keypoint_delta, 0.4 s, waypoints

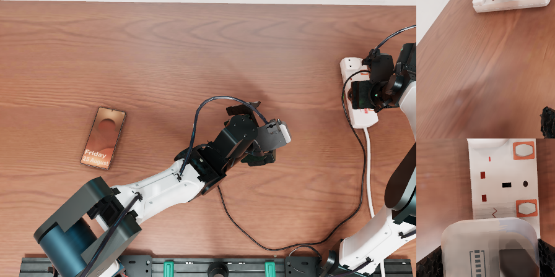R 411 823 400, -3 91 41, 100 1 5, 65. L 137 758 294, 61 50 61, 41 45 -79, 94. Camera 888, 1 95 32, 100 -1 0

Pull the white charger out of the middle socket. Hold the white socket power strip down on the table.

R501492497505498505495497505 L441488494493507510455528508
